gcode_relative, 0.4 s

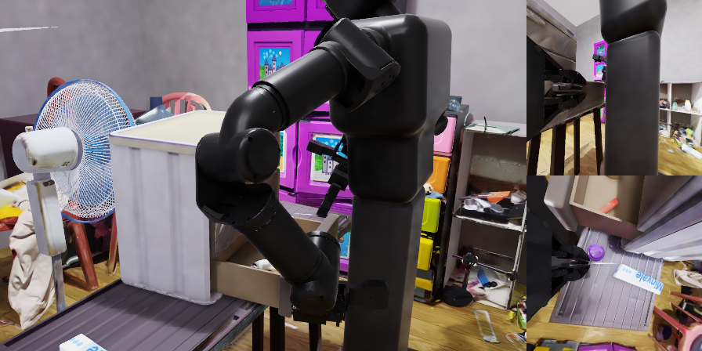R 188 -106 68, 36 15 -92, 30 -95 -4, 8. L 62 139 80, 33 -94 -1, 0 1 -100, 12. Camera -286 998 540, 50 -82 -29, -85 -52 0

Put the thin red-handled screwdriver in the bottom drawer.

T1 G91 G1 X-2.3 Y43.2 Z39.2 A4.4 B-0.1 C10.2 S0.0
T2 G91 G1 X0.0 Y0.0 Z0.0 A0.0 B0.0 C0.0 S0.0
